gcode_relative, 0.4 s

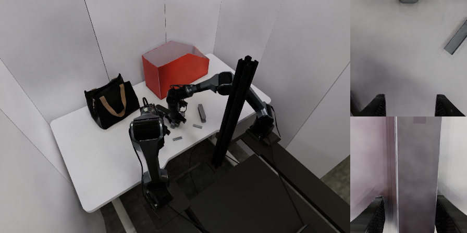R 297 28 13, 1 -4 -100, -93 -37 1, 41. L 241 151 87, 8 -23 -97, -93 -37 1, 39. Camera -331 437 992, 53 -35 -78, -55 -84 0

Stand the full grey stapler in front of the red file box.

T1 G91 G1 X0.8 Y0.9 Z0.0 A0.3 B-0.4 C-0.3 S0.0
T2 G91 G1 X0.0 Y0.0 Z0.0 A0.0 B0.0 C0.0 S39.6
